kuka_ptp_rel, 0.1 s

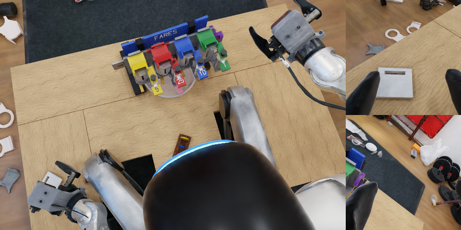R joints 4 -97 8 -17 63 -11 -18, 334 -273 468, 96 7 -27, 21 -82 53, 85. L joints -9 53 -42 18 -75 -42 37, 229 334 225, 72 54 -43, 62 -78 6, 79. Camera 118 34 942, 21 -9 -97, -38 -92 0

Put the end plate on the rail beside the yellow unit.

R: GRIP(85.0)
L: PTP_REL {A1 0.28, A2 0.00, A3 -0.01, A4 -0.14, A5 -0.43, A6 0.31, A7 -0.04}
L: GRIP(80.0)
